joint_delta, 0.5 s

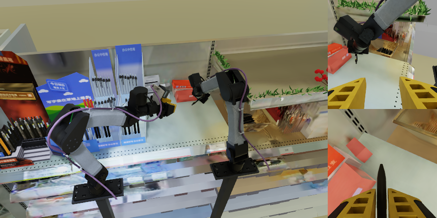R joints 11 114 70 -7 33 60, 485 -307 201, 62 -44 -66, -75 -58 -32, 10. L joints -50 78 44 22 19 0, 232 -53 379, 35 -92 -19, -93 -36 6, 37. Camera -507 117 1004, 74 -13 -66, -18 -98 0

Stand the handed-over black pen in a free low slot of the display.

R518417519242311546495 L425611462714371519499
